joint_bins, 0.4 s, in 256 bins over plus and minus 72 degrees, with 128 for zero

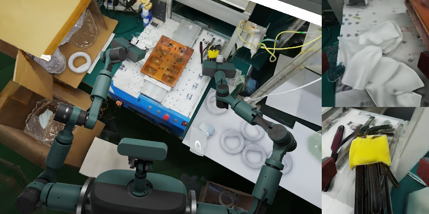R joints 52 73 136 68 37 -32 -78, 732 -279 211, 81 1 -59, 2 -100 0, 78. L joints -80 112 109 -42 125 43 38, 750 125 228, 65 -36 -67, -48 -88 1, 86. Camera 132 -67 1275, 28 4 -96, 13 -99 0

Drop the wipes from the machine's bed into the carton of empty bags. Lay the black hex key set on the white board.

123 129 128 123 124 130 131 118 141 125 130 141 129 126 126 236
